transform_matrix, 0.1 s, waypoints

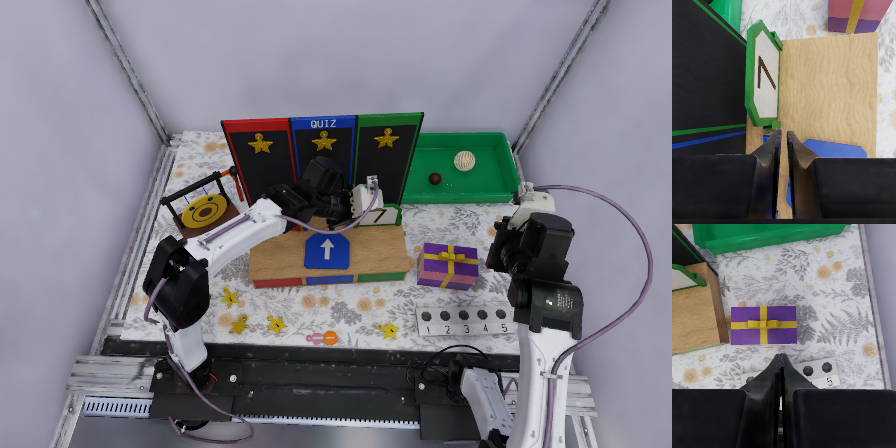R 228 -332 302, 81 -9 -58, -11 -99 0, 0. L 354 -55 186, 26 -75 -61, -96 -13 -24, 6. Camera -148 -20 999, 51 1 -86, 4 -100 1
right matrix: 0.576 -0.107 0.811 0.228 -0.061 -0.994 -0.088 -0.332 0.815 0.001 -0.579 0.302; gripper: 0.000
left matrix: -0.102 -0.961 0.256 0.354 -0.652 -0.130 -0.747 -0.055 0.751 -0.243 -0.613 0.186; gripper: 0.006

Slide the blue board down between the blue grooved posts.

right matrix: 0.578 -0.100 0.810 0.227 -0.058 -0.995 -0.081 -0.333 0.814 -0.001 -0.581 0.302
left matrix: -0.120 -0.944 0.308 0.368 -0.888 -0.037 -0.459 0.000 0.445 -0.328 -0.833 0.134; gripper: 0.000
